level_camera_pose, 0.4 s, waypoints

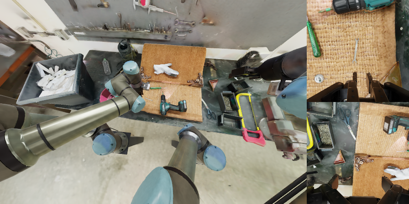R 391 349 265, 4 89 46, -100 -1 10, 88. L -132 638 325, 0 100 0, -25 0 -97, 21. Camera 758, -4 93 38, 100 5 0
R598587316504589546400499510088 L467659331500600500475500403021

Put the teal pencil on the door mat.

L443643335500600500489500401021
